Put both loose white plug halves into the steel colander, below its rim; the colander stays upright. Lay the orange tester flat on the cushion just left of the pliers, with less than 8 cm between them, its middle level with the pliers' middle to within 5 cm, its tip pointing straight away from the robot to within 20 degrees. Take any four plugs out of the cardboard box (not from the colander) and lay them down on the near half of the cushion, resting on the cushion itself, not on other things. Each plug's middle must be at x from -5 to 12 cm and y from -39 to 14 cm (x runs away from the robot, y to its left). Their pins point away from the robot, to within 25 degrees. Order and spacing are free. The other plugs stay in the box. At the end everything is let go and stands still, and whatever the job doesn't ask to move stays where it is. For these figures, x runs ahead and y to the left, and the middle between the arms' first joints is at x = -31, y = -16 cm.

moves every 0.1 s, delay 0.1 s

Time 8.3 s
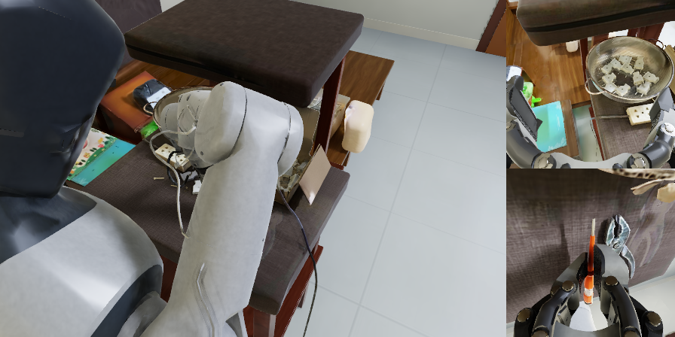C545 R487676385529594484585467458006e498573336 L408619452566523572573501432121e349671369

R503505500
R502506500500501499495
R500507499e487499502
R500506499499502499495e483498501
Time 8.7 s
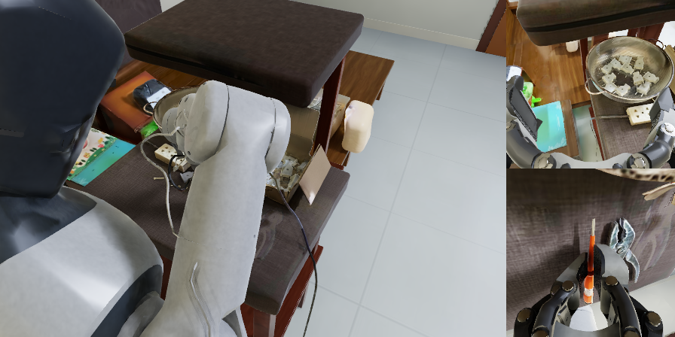C545 R487679384529594483584467457006e494572337 L408619452566523572573501432121e349671369

R503501501500501498516
R501500501501500499516
R500500501501500500512e493497499
R498502499e493499500
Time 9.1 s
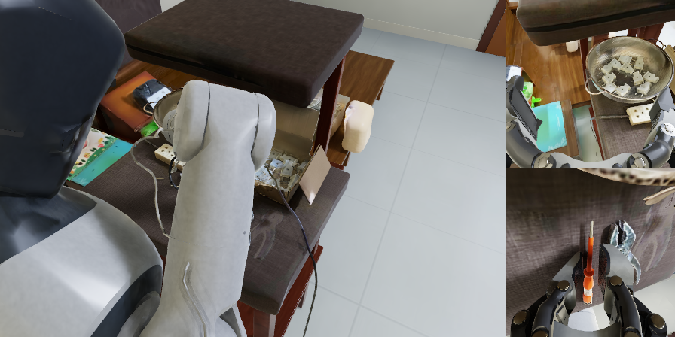C545 R489679385531594484583465456018e490572337 L408619452566523572573501432121e349671369

R499502499
R499502499
R498503499
R498503499
R499502499
R499502499
R498503499
R498503499
R499502499
R499502499
R498503499
R498488499 L506506496502502506500
R498473498501498501500 L513511492504504512500
